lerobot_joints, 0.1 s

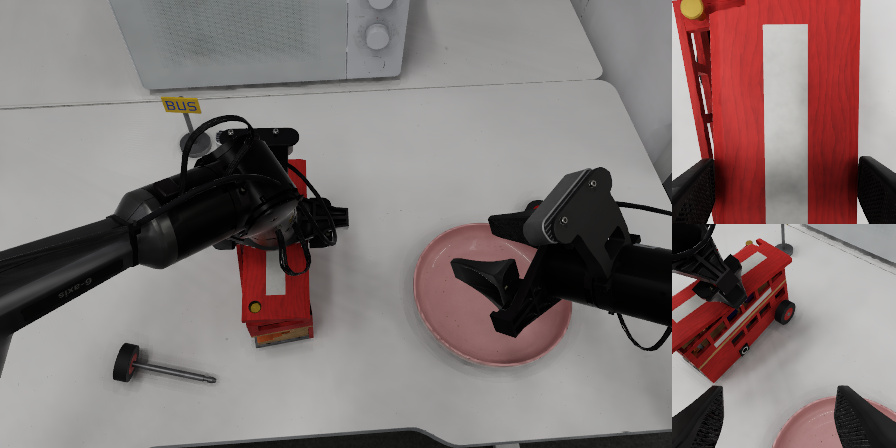R joints -20 59 -32 65 57 -95, 256 -217 228, 57 60 -56, 70 -72 -6, 61. L joints -52 118 -93 20 58 -56, 342 -7 141, 36 1 -93, -3 -100 -2, 76. Camera 0 -54 693, 53 -4 -85, -7 -100 0
{"right_j1.pos": -19.6, "right_j2.pos": 59.1, "right_j3.pos": -31.9, "right_j4.pos": 64.5, "right_j5.pos": 57.1, "right_j6.pos": -94.7, "right_grip.pos": 61, "left_j1.pos": -52.4, "left_j2.pos": 117.6, "left_j3.pos": -93.4, "left_j4.pos": 19.8, "left_j5.pos": 58.1, "left_j6.pos": -56.2, "left_grip.pos": 76}

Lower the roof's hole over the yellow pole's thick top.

{"right_j1.pos": -19.6, "right_j2.pos": 59.1, "right_j3.pos": -31.9, "right_j4.pos": 64.5, "right_j5.pos": 57.1, "right_j6.pos": -94.7, "right_grip.pos": 61, "left_j1.pos": -52.4, "left_j2.pos": 117.6, "left_j3.pos": -93.4, "left_j4.pos": 19.8, "left_j5.pos": 58.0, "left_j6.pos": -56.2, "left_grip.pos": 66}
